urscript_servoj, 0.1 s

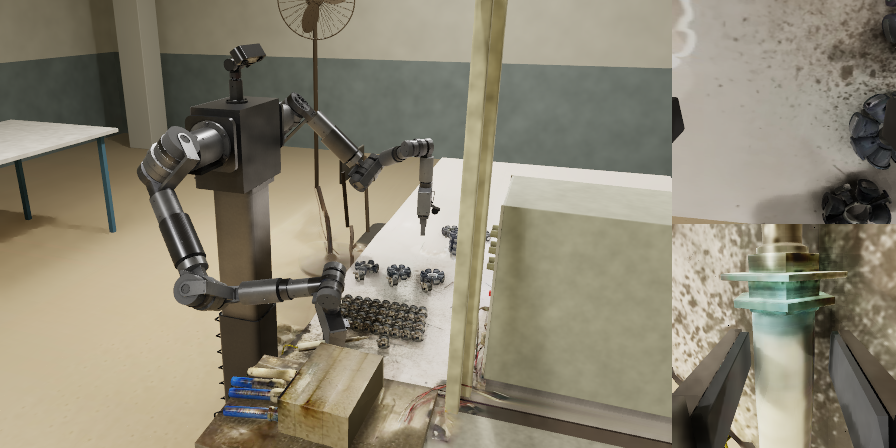R joints 135 -63 -109 -64 58 113 -24, 432 -342 4, -21 37 -90, 54 -73 -42, 30. L joints -134 -78 134 -88 -39 111 -54, 552 329 120, 1 0 -100, 15 -99 0, 79. Camera 940 -1680 874, -32 88 -34, 94 34 0
servoj([2.3625, -1.1028, -1.9045, -1.1159, 1.0100, 1.9685, -0.4268]) # right
rq_move(160) # right
servoj([-2.3366, -1.3560, 2.3343, -1.5345, -0.6806, 1.9453, -0.9449]) # left
rq_move(4) # left

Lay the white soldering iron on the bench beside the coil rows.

servoj([2.3708, -1.0993, -1.8974, -1.1257, 1.0126, 1.9884, -0.4203]) # right
rq_move(130) # right
rq_move(3) # left
